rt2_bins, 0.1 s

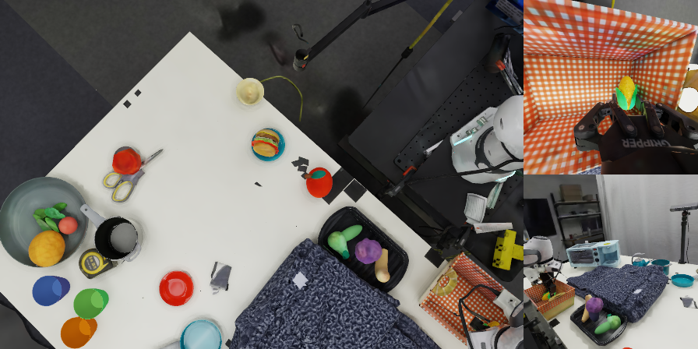R 346 327 36, -8 26 -96, -2 97 26, 46. Camera 551 -309 1215, -10 -9 -99, -67 74 0

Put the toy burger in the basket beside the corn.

0 128 128 128 128 128 128 121
